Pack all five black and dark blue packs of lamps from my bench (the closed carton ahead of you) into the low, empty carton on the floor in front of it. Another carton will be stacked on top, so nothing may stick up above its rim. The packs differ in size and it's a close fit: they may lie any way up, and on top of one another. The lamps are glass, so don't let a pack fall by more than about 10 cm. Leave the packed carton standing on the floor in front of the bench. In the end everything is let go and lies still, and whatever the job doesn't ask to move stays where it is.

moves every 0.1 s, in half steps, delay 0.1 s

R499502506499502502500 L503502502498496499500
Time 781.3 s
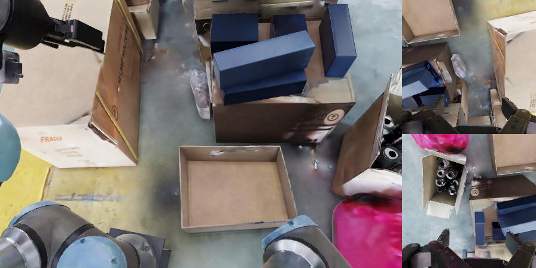C565 R589583311510587548402501518087 L436586338510588547402500521088

R497506510500502504500 L509506505498494496500
R492514526496506511492 L520514509494486490492
R491518536495508516492 L530518515490480485492
R484528556495514525483 L545528519487468479483
R482532563495516529490 L553532524487460474490
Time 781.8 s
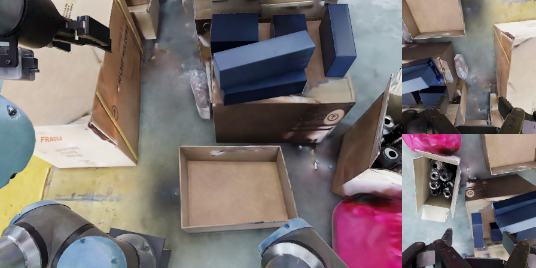C565 R587586316505589546403494522079 L440589339512589544401508511080

R478536575496520535480 L560536528488454468480
R478536575498520536489 L562538529489454466489
R477536577502522536479 L562538529493454464479
R477536577502522536489 L562538529498452464489
R477536579504524537479 L561538530502450464479
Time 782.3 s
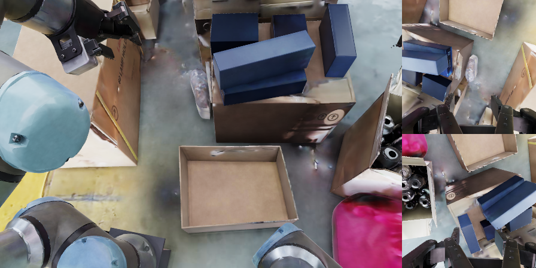C565 R582594332488588545412469537054 L453597345519588542409532475054

R477540577506524538489 L561538530505450464489
R477540577510524536480 L559540529509450464480
R477540577511526536490 L559540529511448465490
R477542577514526536482 L559542529514448467482
R477544577514528536491 L559542529518446469491
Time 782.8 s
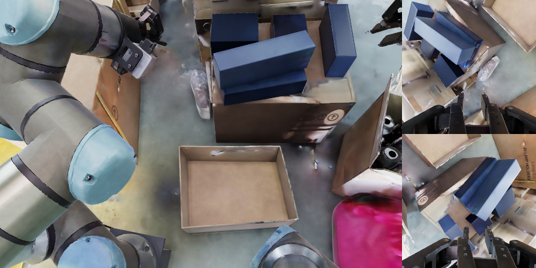C565 R577603350473579554434444549028 L466605352524579556438557446029

R478548575516526532485 L557546528521448471484
R479548573516528532492 L557546528523448472492
R482546563516524528489 L550546526522454478489
R483542557517522523495 L543542522522458482495
R486540552516520521492 L536540521521462487493
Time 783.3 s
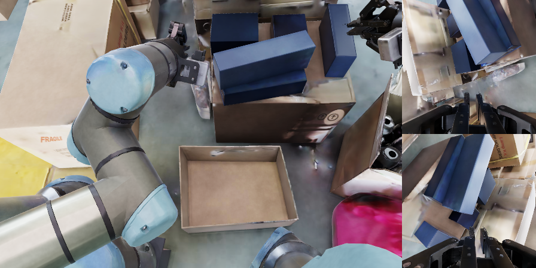C565 R573614366468564570461424552010 L479615359513564576476576440011

R484542551516522521500 L537540519521462487500
R485544549517522519494 L537544519520462489494
R485546549517522519500 L537546519522462490500
R487546546516520516500 L534546517521466491500
R489546542514518515500 L532544516520468493500
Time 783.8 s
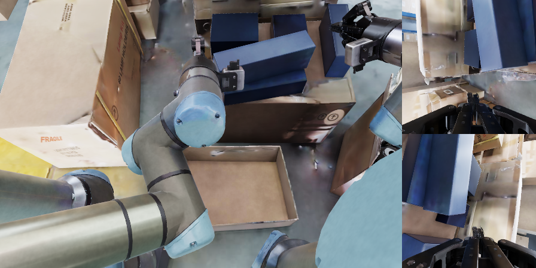C565 R570623378473549583481413545002 L487625363493549587500587451003

R492534530511512509500 L524530511515478495500
R495524520508508507500 L517520507511484497500
R498510508 L507508504504494500497
R498506503 L505504503
hold
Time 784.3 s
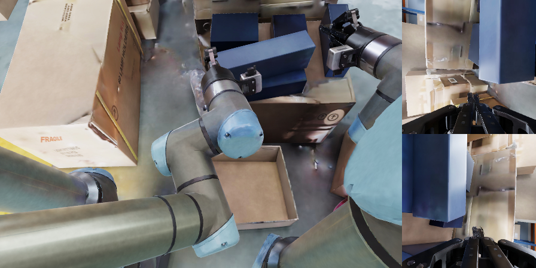C565 R568629383476542588490409540002 L491631365482541589509591460002

hold
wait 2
R503508502 L503508499
R505516503 L505516499501498498500
R503534502 L503534499
R502544501 L501544498
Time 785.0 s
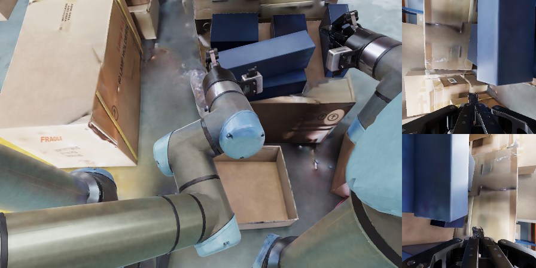C565 R569631383477542588490409540002 L491633365481541589510591460000

R500560500 L500558500
R500566500 L500566500
R500572500 L500572500
R500570500 L498572499
R496556500 L504554500
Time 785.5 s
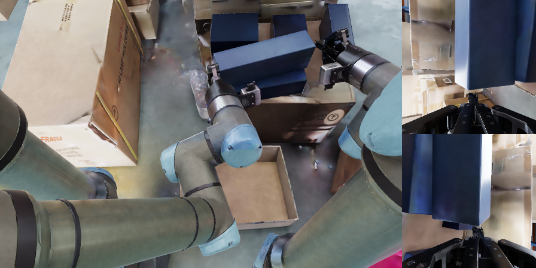C565 R569645383477542588490409540002 L492646365481541589510591460000

R490538497 L509538501
R484518495 L515516502
R482508494 L520508502
R485502498 L517500503
R489502498 L511500502
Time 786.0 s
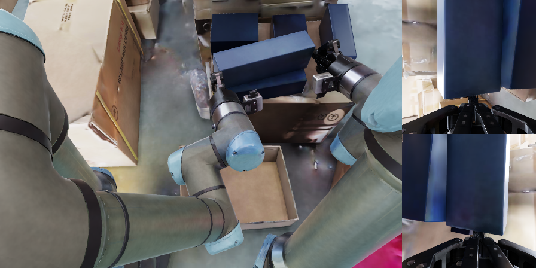C565 R566651383477542588490409540002 L494653366481541589510591460000

R489496498 L507494500
R487490499 L508488498
R487476499 L508474498
R487464499 L510462499
R488456500 L510454499
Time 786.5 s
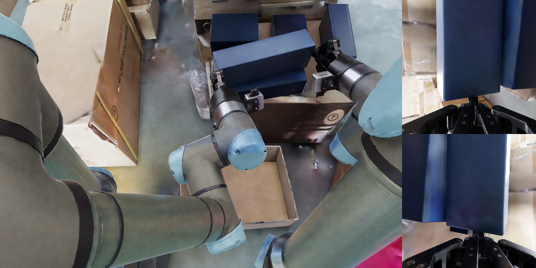C565 R566649383478542588490409541002 L494651366480541589509591460000

R488456500 L510454499
R487466499 L510464499
R488476497 L510474499
R487488499 L510486499
R487492499 L510492499
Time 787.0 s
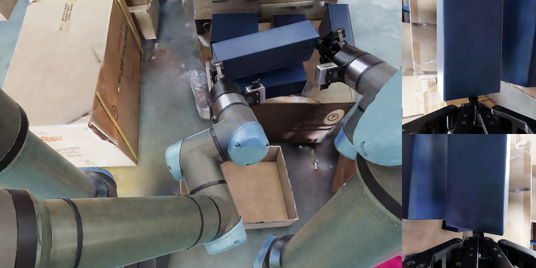C565 R566642383478542588490409541002 L494644366480541589509591460000

R487498499 L510496499
R487498499 L510496499
R487498499 L510496499
R487498499 L510496499
R487498499 L510496499
R487498499 L510496499
R487498499 L510496499
R487498499 L510496499
R487498499 L510496499
R487498499 L510496499
R487498499 L510496499
R486498492497496501497 L507496492497502498500
R487498486493496500497 L504494486493502496500
R482496467485498498497 L499492469482502494500
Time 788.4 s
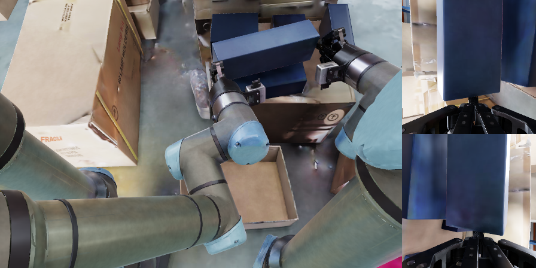C565 R566642382478543588490410542001 L494643365481542589509591459000

R479494453477500496500 L495492456476504493500
R474492429466502492500 L490490437464506491500
R473490418458502492500 L487490426459506488500
R470492404452504491500 L483490417452506486500
R469494401450504490500 L483488414450506487500
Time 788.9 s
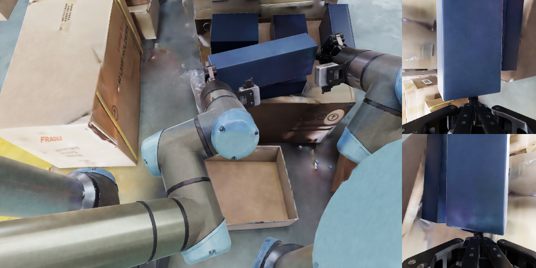C565 R563641368482564575487423563000 L490642353486564576512577437000

R469500401450504490500 L481494413450506487500
R469504401449504492500 L481498413450506487500
R469518401451504493500 L482512416451506488500
R470524404451504493500 L482518418450506490500
R470540407453504494500 L482534418452506491500
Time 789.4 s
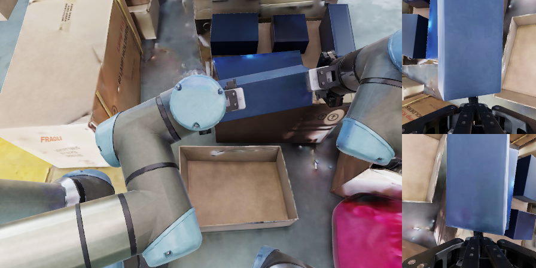C565 R558642346491589544486455588000 L485644333494589545514545412000

R472546408455504495500 L484540419455506490500
R471560410456504496500 L485554422458504492500
R472566412458504497500 L484560424458504492500
R472578417460504498500 L484572428460504493500
R473586418463504497500 L486580432463506492500
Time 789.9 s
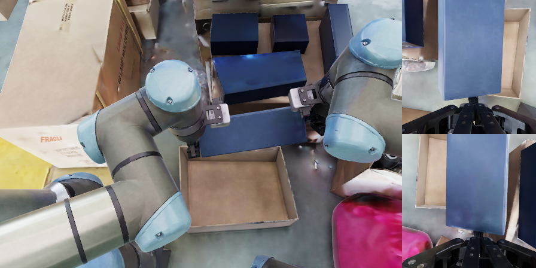C565 R553655326497599511488489599000 L480655315500599511512511401000

R476594422464502498500 L487588435466504494500
R476598422464502498500 L489590436466504494500
R477598424466504499500 L489592436466504494500
R477598424466504499500 L489594438466504494500
R477600424466504499500 L490594437469504494500
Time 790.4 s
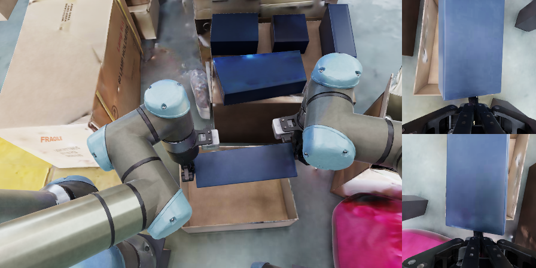C565 R549676308500599483491516598000 L475676300503599483509483402000

R477600424466502499500 L489594438468504495500
R479602432470504499500 L491596444472504496500
R481604441475502499500 L493600452475502495500
R486596460483502502500 L499592469484500495500
R489584475488500500500 L503582483490500497500
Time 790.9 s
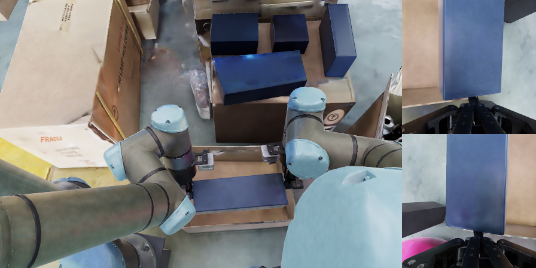C565 R545698294501592462494538592000 L472699287504592462506461408000

R494558490 L506554497
R492540493 L505536499
R495518497 L509512501
R495508497 L507504500
R495502497 L508498502
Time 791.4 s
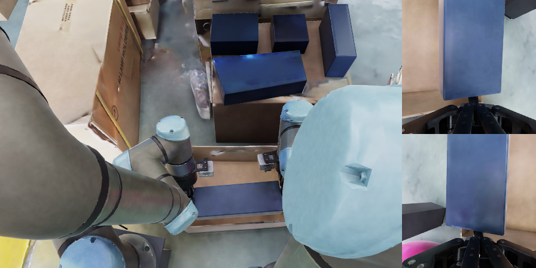C565 R545709292501591458494542591000 L471709286504591459506459409000

R495500497 L508498502
R495500497 L508498502
R495500497 L508498502
R495500497 L508498502
R495500497 L508498502
R495500497 L508496502
R495500497 L508496502
R495500497 L508498502
R496500500 L508498502
R496500500 L508498502
R496500500 L508496502
R495500497 L508496502
R495500497 L508496502
R495510497 L509506501
R496518500 L511514502
R496542500 L511540502
R496558500 L511556502
R495582497 L511580502
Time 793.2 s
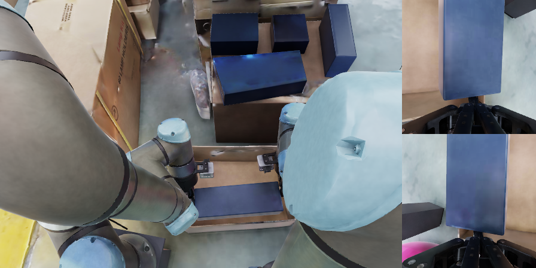C565 R545714292501591459494541591000 L471714286504591459506459409000

R493592496 L509588501
R494598494 L509596501
R495598497 L509596501
R497592498 L509590501
R496586500 L507584500
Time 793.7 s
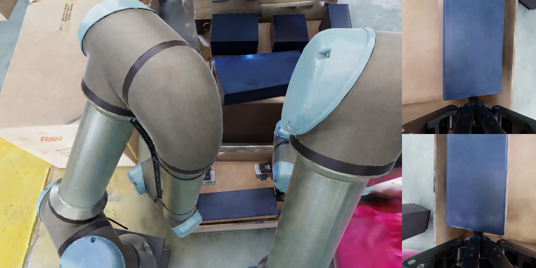C565 R545734292501591458494542591000 L471735285504591459506459409000

R497566498 L506564501
R497550498 L504548500
R497532498 L504530500
R496524500 L504524500
R497512501 L504512500
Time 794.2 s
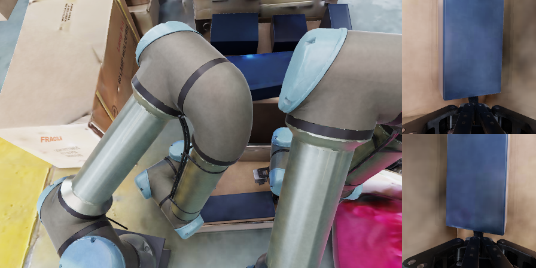C565 R545747292501591458494542591000 L471747285505591459506459409000

R497506501 L506504501
L506498501
L504498500
L504498500
L506498501
L506498501
L504498500
L504498500
L506498501
L506498501
L504500500
L504498500
R502500501 L497500501
R506500501 L488500500
R509490501 L485490498
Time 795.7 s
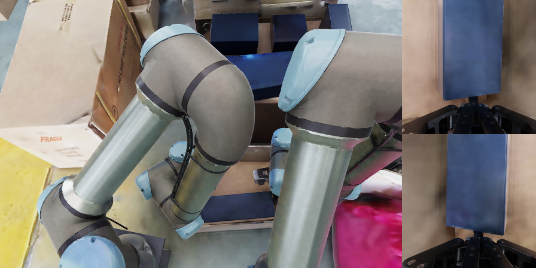C565 R545748292501591458494542591000 L471749285505591459506459409000

R506480501 L484480495
R504450500 L492448498
R502428501 L497426501
R502392501 L499390502
R501374503 L500374500
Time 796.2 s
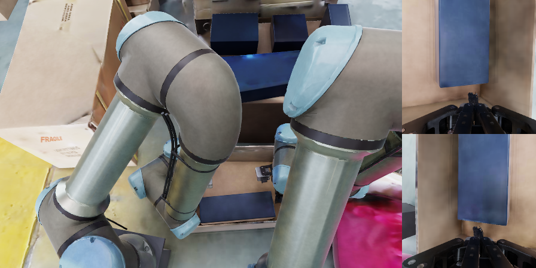C565 R546738292500591458494542591000 L469739285505591459506459409000

R502358508 L500358507
R504358514502500501500 L504360514
R508360535506500501500 L510362536504498500500
R513364554509500501500 L516364553507498500500
R519370575513500501500 L521370576510498499500
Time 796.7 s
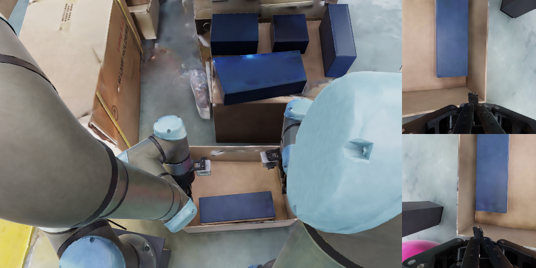C565 R547707295500591460494540591000 L470708288505591460507460409000

R522376582513502501500 L522376586512500500500
R523380589515502502500 L524382595512500500500
R523384592513502501500 L525384597513500501500
R524390599515500502500 L528390604513500501500
R527394606516502500500 L528394608513500501500
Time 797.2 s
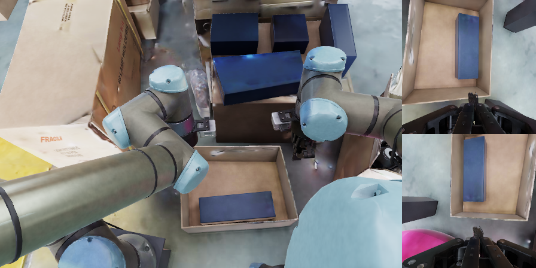C565 R552680315499595469494530595000 L475680309505595468507468406000

R528404611518502501500 L531406615513500501500
R528412615518502501500 L531414619513500501500
R530428621518502501500 L532430625515500502500
R530438624518502501500 L532438629515500502500
R533454627518502501500 L534454633517498503500
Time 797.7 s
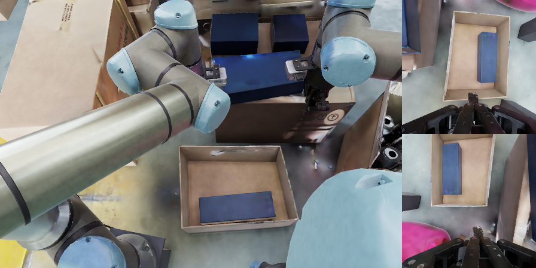C565 R558660341499599483496517598000 L483660336505598479507479403000

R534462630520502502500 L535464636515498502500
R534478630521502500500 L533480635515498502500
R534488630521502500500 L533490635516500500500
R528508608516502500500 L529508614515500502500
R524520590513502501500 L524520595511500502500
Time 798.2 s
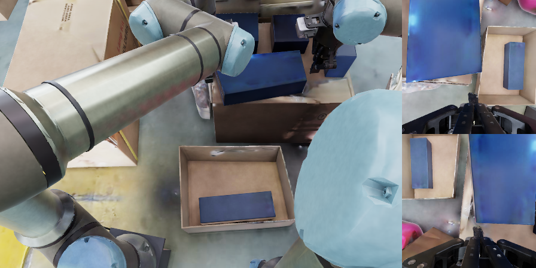C565 R566654370498600498497502600000 L491654366504600492508491401000

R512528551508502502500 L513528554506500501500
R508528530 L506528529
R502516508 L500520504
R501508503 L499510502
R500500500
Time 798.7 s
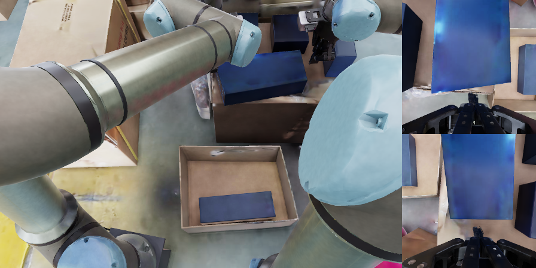C565 R568659379497600503498497600000 L494659376504600496508495400000

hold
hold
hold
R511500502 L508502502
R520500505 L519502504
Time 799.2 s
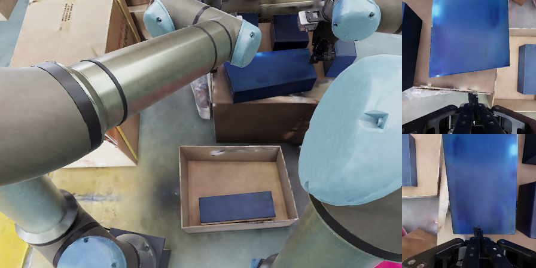C565 R568659379497600503498497600000 L493659376504600496508495400000

R535502511498498499500 L537502508503498499500
R540502514 L548502509
R531514511 L535514507
R516524505 L519524504
R503544502 L503544499
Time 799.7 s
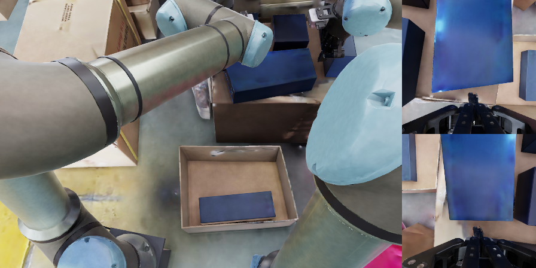C565 R575660381497600502497498600000 L500660378504600497509497400000

R503554499 L503554499
R494546499 L508546498
R489528498 L514526499
R482510499 L521510500
R482506499 L521502500
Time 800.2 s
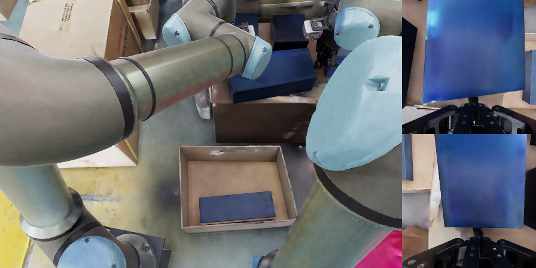C565 R574668381497600502497498600000 L502669378504600497509496400000

R487502499 L518498501
R487502499 L513498498
R489496498 L510494499
R489492498 L510488499
R489476498 L510472499
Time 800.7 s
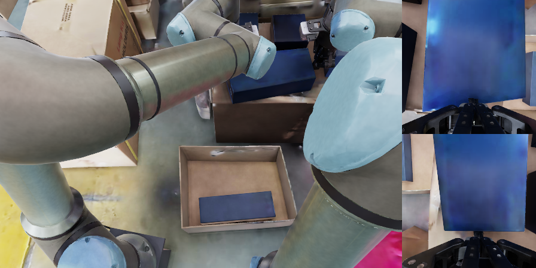C565 R573668381498600502498498600000 L503669378503600497509496401000

R490464501 L512460500
R490454501 L512450500
R490456501 L512450500
R490466501 L512460500
R492476502 L513470501
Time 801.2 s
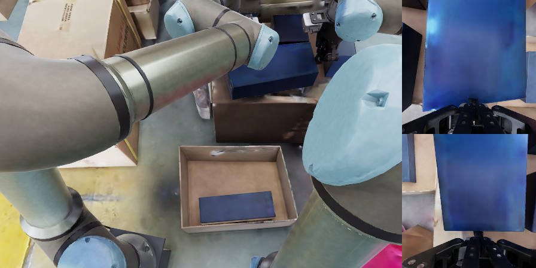C565 R572661381498600502498498600000 L503662378503600496509496401000

R491490499 L512484500
R491494499 L512488500
R491498499 L513492498
R490498501 L513492498
R490498501 L513492498
R490498501 L513492498
R491500499 L513492498
R491500499 L513492498
R491500499 L513492498
R491500499 L513492498
R491500499 L513492498
R491498499 L512492500
R490498501 L512492500
R486498492 L508492491
R482498483 L503492483
R471500458 L489494459
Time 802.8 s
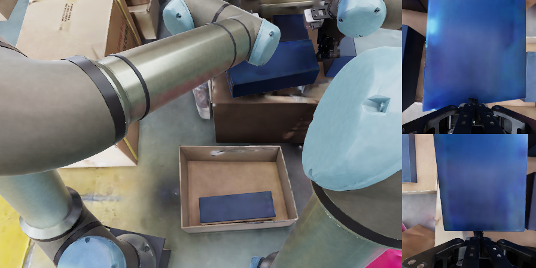C565 R572659380498600502498498600000 L503660377503600496509496401000

R463500440 L481494445504504498500
R448498410502502501500 L466494416
R439498393502504501500 L456492403504506498500
R432498378502506501500 L447494387
R432500373 L446496386501506498500
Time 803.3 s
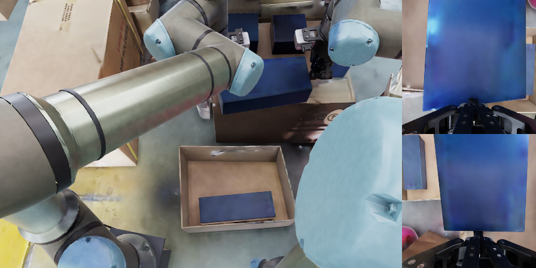C565 R563659362498600502500498600000 L494660361503600497507497400000

R430510372502504501500 L447506384501506498500
R430518372502504501500 L446514386501506498500
R434540379 L448534389501506498500
R437552385501504503500 L451548393
R446580402 L460576410504504498500
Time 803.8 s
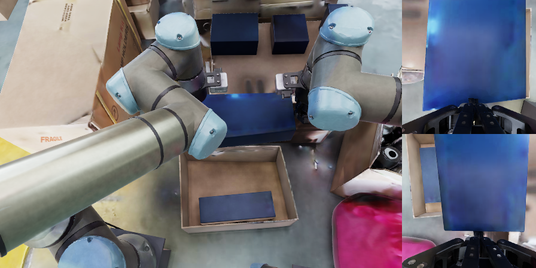C565 R549664334498600503503497600000 L480664335502600497503497400000

R453594418 L467592425
R467618444 L481614450
R476628461502500501500 L488624465499502497500
R486632480 L498628483
R487630486 L502626489
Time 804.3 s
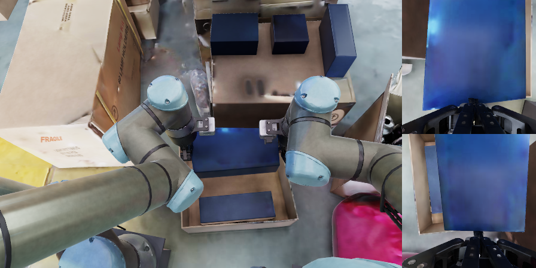C565 R542688319498600504505496600000 L473688321503600499502499400000

R491610495 L506608494
R491592495 L505590496
R494560499 L508556498
R495542497 L507538500
R495516497 L509514501
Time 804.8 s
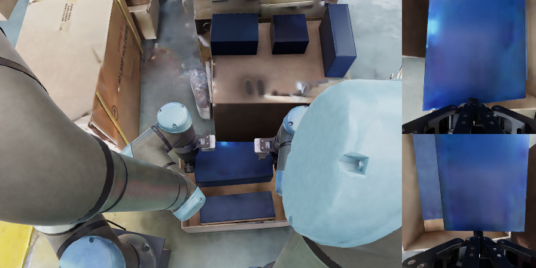C565 R541709318498600504505496600000 L472709320503600498502498400000

R495508497 L509504501
R496500500 L509496501
R496500500 L509496501
R496500500 L509496501
R496500500 L509496501
R496500500 L509496501
R496500500 L509496501
R496500500 L509496501
R496500500 L509496501
R496500500 L509496501
R496500500 L509496501
R496500500 L509496501
R494508499 L509506501
R494518499 L508514498
R494540499 L508536498
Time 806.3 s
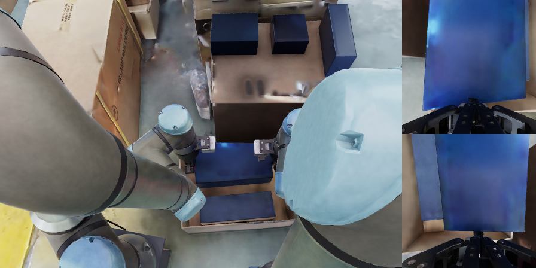C565 R541711317498600504505496600000 L472712320503600498502498400000

R494556499 L508552498
R492568498 L508566498
R494568499 L509566501
R496568500 L509564501
R496568500 L511564502
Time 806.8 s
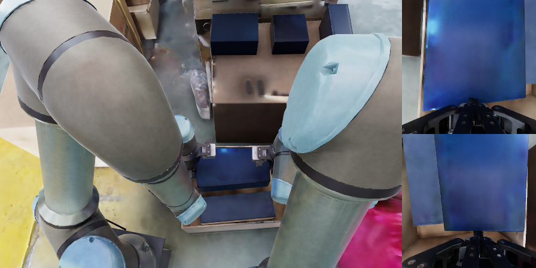C565 R541724317498600504505496600000 L472725319503600498502498400000

R496568500 L511564502
R495568501 L511566502
R496568500 L508566502
R496568500 L506566501
R496558500 L506556501
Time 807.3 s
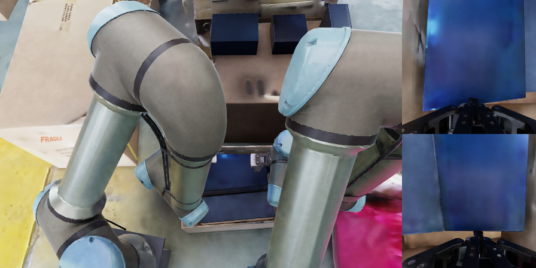C565 R541740317498600504505496600000 L472740320503600498502498400000

R497546501 L506546501
R497532501 L506532501
R497526501 L506524501
R497514501 L506512501
R497506501 L506504501
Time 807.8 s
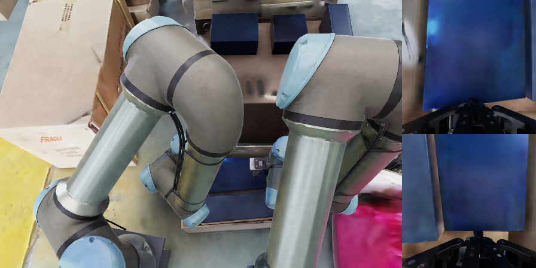C565 R541749317498600504505496600000 L472749320503600498501498400000

L506498501
L504498500
L504498500
L506498501
L504498500
L504498500
L504498500
L506498501
L506498501
L504498500
L504498500
R504500500 L496498500
R513500501 L489500498
R516488500 L485488498
R512476500 L488478497
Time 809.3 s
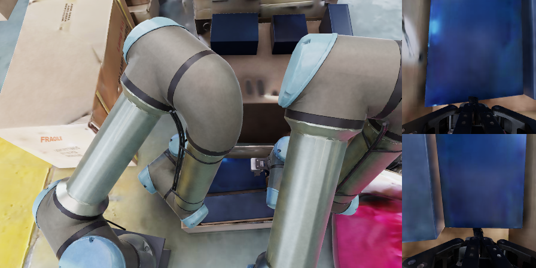C565 R542749317497600504504496600000 L471749320504600499501499400000

R504444500 L494444499
R502420501 L500420500
R501384503 L502382501
R499366502 L502364501
R504352509500496500514 L504352505503500499500
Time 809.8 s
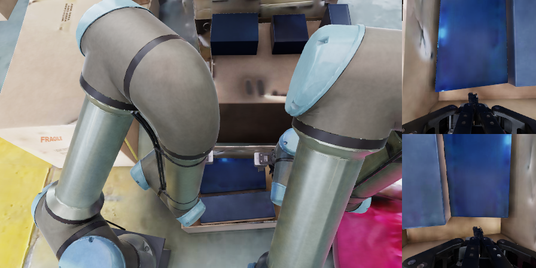C565 R543733317497600504504496600000 L470733319503600498501498400000

R508354514500494500505 L508352509504500500500
R520358534500484500517 L518356522512502500500
R528364551501476498505 L526358531517504498500
R537372568501466498525 L533366542523506497500
R540378571501464498518 L538370547523506497500
